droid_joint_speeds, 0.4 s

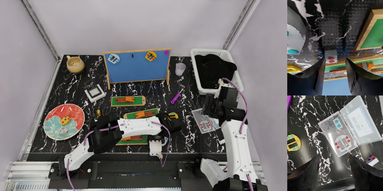R joints -12 57 51 -45 2 2, 244 -363 169, 61 -16 -77, -25 -97 0, 53. L joints -71 133 103 -62 -15 108, 217 -94 19, 24 11 -97, -2 99 11, 35. Camera -124 -21 889, 54 -2 -84, 0 -100 2

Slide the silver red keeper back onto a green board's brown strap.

[0.53, 0.39, 0.13, -0.08, -0.16, -0.56, 0.23, 0.51, -0.64, -0.41, 0.17, 0.17, -0.86, 0.57]
